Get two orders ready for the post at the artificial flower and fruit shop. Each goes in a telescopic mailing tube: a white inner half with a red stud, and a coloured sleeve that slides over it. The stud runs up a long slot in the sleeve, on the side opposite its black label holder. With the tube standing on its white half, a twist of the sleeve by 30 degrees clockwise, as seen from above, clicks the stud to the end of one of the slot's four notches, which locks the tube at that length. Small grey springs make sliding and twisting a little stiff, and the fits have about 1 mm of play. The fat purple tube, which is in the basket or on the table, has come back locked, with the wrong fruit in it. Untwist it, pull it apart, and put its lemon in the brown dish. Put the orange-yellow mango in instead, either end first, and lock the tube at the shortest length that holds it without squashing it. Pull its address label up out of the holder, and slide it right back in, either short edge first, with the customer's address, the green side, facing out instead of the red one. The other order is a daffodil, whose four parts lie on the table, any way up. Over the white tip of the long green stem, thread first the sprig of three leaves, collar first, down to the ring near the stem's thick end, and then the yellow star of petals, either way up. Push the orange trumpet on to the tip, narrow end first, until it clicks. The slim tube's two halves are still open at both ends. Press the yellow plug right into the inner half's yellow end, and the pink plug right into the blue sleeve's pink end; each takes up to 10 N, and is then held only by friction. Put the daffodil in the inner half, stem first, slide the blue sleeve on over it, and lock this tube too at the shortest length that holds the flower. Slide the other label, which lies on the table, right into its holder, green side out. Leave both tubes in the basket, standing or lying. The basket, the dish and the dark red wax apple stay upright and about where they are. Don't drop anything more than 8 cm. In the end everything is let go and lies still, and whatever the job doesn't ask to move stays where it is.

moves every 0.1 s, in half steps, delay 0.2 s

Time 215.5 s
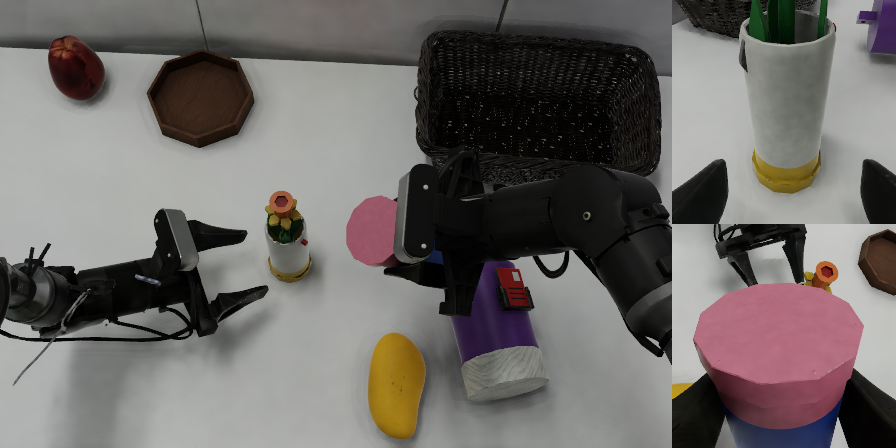C565 R510675324438575522508478597058 L473727339587537533536498407069

L509516511
L505514508
L504512506
L504512506
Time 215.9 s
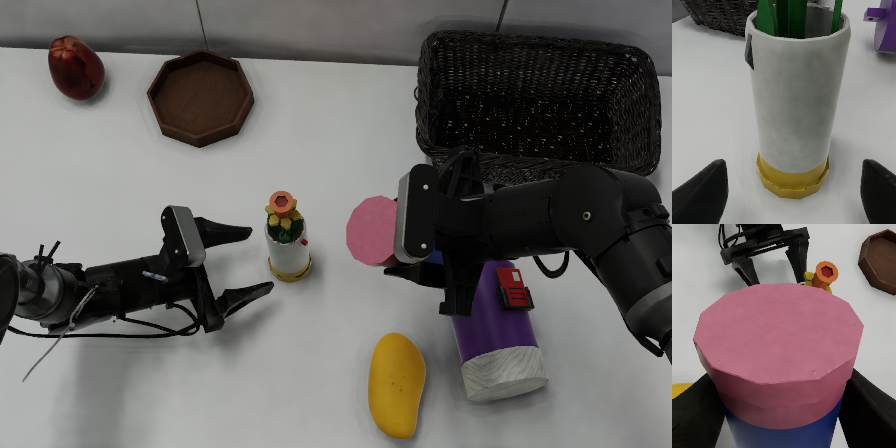C565 R510675324438575522508478597058 L474728340587537534537498407069

L504510504
L502510504
L502508504
L500506502
hold
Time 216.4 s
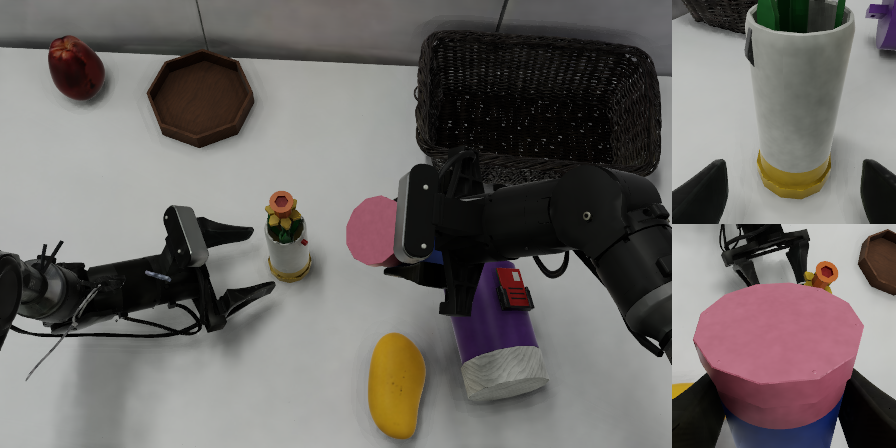C565 R510675324438575522508478597058 L474729341586538534537499407069

hold
hold
hold
L514504505
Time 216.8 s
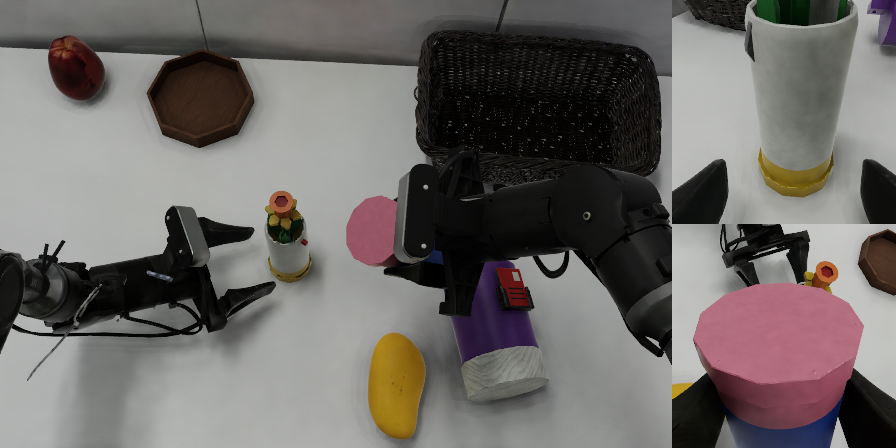C565 R510675324438575522508478597058 L474729341586538534537499407069

L527510510
L533512513
L531512513502498502500
L527510510
L521508508
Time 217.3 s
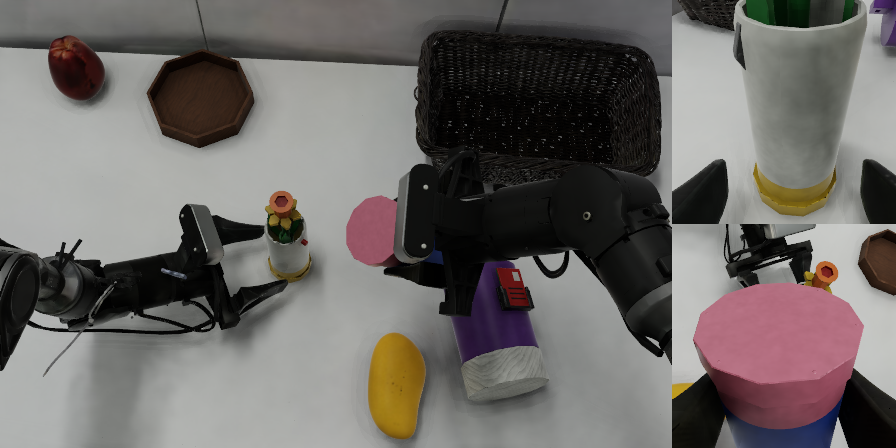C565 R510675324438575522508478597058 L479731342586538534537500407069

L517508509
L515506507
L512504505
L512504505
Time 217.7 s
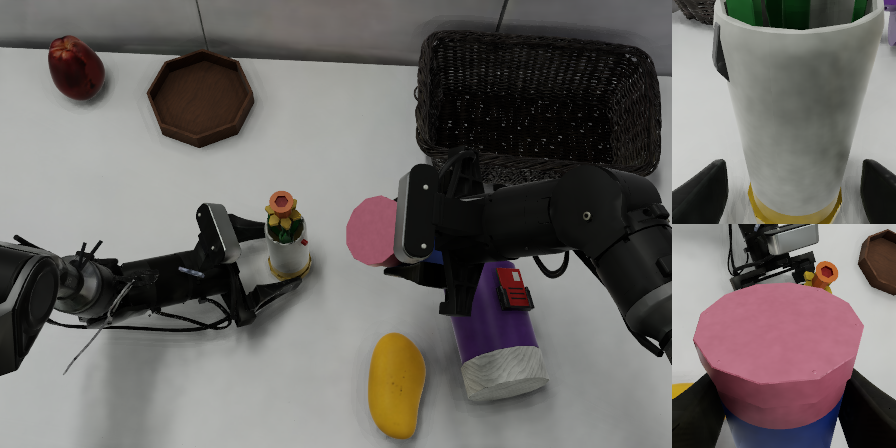C565 R510675324438575522508478597058 L482733344585539535537500407069

L512504505
L510504503
L506502503
L502500502
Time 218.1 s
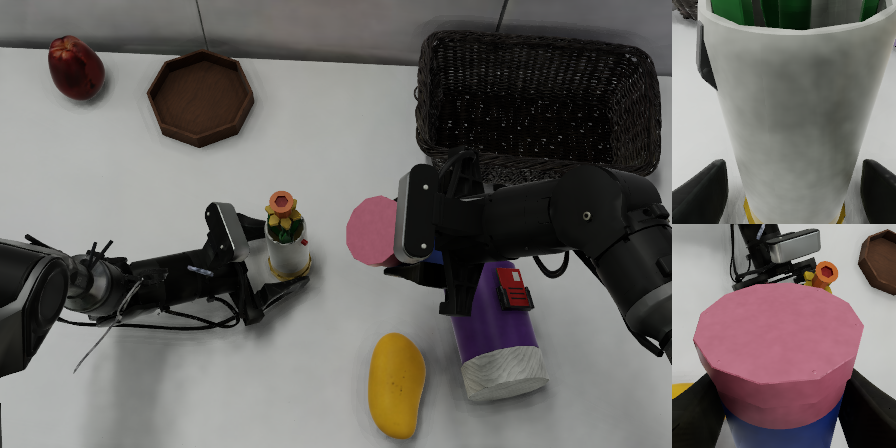C565 R510675324438575522508478597058 L484734344585539535537500407069

hold
hold
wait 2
L500498500500500498468
L500498500500500498468
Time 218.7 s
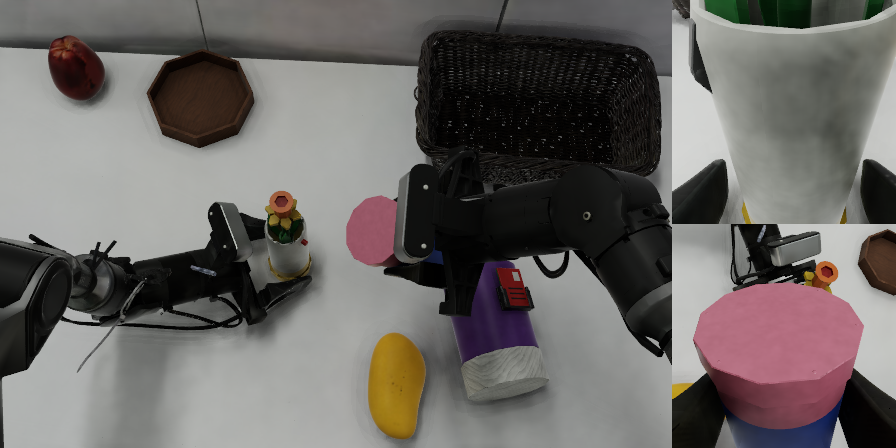C565 R510675324438575522508478597058 L485734344585539535537500407069

L500498500500500500482
L500498500500500500490
L500498500500500500490
L500498500500500500490
